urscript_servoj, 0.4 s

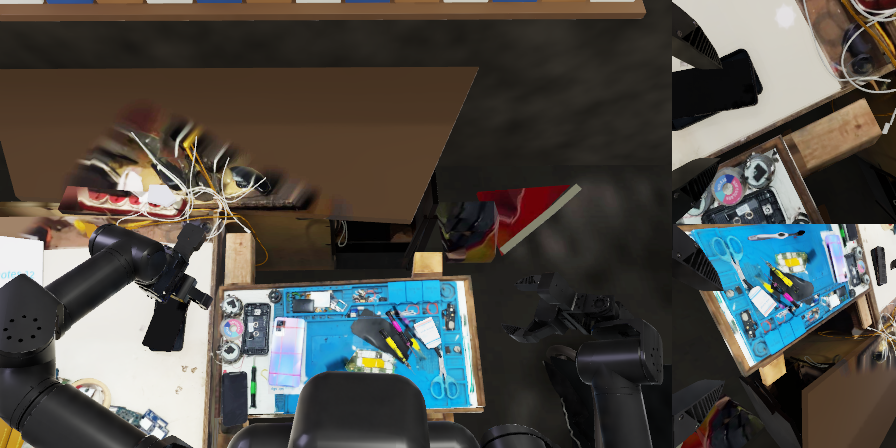R joints 22 -45 -26 -117 -1 27 80, 349 -362 156, 28 58 -77, 90 -43 0, 94. L joints 75 121 51 -94 107 57 14, 402 369 74, 4 2 -100, -42 -91 -3, 94. Camera 51 28 1289, 41 -1 -91, -1 -100 1
servoj([0.3903, -0.7830, -0.4498, -2.0387, -0.0128, 0.4774, 1.3964]) # right
rq_move(0) # right
servoj([1.3133, 2.1111, 0.8923, -1.6393, 1.8630, 1.0001, 0.2467]) # left
rq_move(0) # left

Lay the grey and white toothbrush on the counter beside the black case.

servoj([1.4983, 2.4253, 1.0671, -1.9112, 1.7835, 0.9522, 0.3815]) # left
rq_move(1) # left
